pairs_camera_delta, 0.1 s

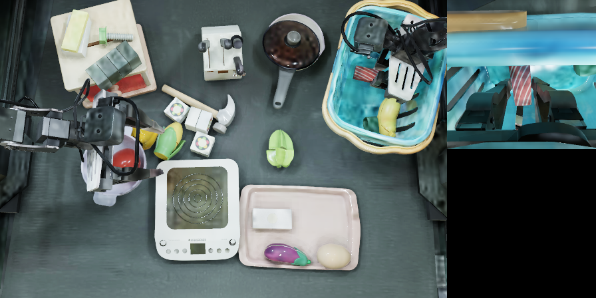R 296 -142 858, -25 12 96, -30 93 -20, 25. L -109 3 726, 84 14 52, 1 -97 25, 61. Camera 851, -1 -23 -97

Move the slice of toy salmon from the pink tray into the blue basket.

R: position x=+5 y=+11 z=+15 rotation rx=-1.7 ry=+1.1 rz=+0.3 grip=-7 | L: position x=+0 y=+0 z=+0 rotation rx=+0.0 ry=+0.1 rz=+0.0
